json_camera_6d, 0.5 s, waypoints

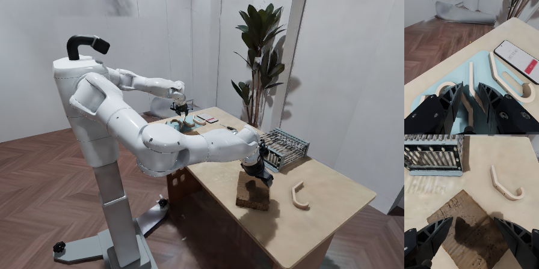R 236 190 923, 39 63 67, 57 40 -72, 88. L -132 -132 1533, 5 49 87, 100 5 -9, 32. Camera 688, 0 -87 -49
{"right": {"position": [0.236, 0.190, 0.923], "rotation": [0.721, -0.663, 0.203, 0.570, 0.400, -0.718], "gripper": 0.088}, "left": {"position": [-0.132, -0.132, 1.533], "rotation": [0.085, -0.872, 0.483, 0.995, 0.049, -0.087], "gripper": 0.032}}

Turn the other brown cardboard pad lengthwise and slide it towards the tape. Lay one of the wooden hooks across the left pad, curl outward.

{"right": {"position": [0.296, 0.252, 0.816], "rotation": [0.845, -0.535, 0.019, 0.312, 0.464, -0.829], "gripper": 0.089}, "left": {"position": [-0.131, -0.133, 1.534], "rotation": [0.067, -0.873, 0.483, 0.997, 0.036, -0.072], "gripper": 0.032}}
